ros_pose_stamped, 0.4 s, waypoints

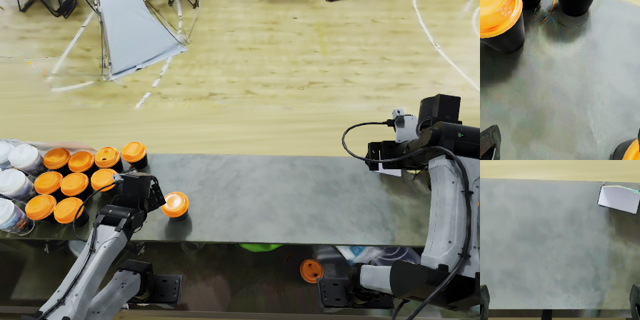R 270 -353 304, 46 0 -89, 1 -100 1, 98. L 235 343 132, 59 32 -74, 46 -89 -1, 97. Camera -134 10 890, 56 3 -83, 2 -100 -2
right_pose: {position: {x: 0.2702, y: -0.3525, z: 0.3036}, orientation: {x: 0.972, y: 0.006, z: 0.237, w: 0.002}}
right_gripper: {position: 0.0982}
left_pose: {position: {x: 0.2349, y: 0.3427, z: 0.1315}, orientation: {x: -0.906, y: -0.220, z: -0.349, w: 0.092}}
left_gripper: {position: 0.0969}

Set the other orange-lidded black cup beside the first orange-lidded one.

right_pose: {position: {x: 0.2702, y: -0.3525, z: 0.3037}, orientation: {x: 0.971, y: 0.006, z: 0.237, w: 0.002}}
left_pose: {position: {x: 0.2961, y: 0.4565, z: 0.1354}, orientation: {x: -0.849, y: -0.384, z: -0.329, w: 0.155}}
left_gripper: {position: 0.0982}
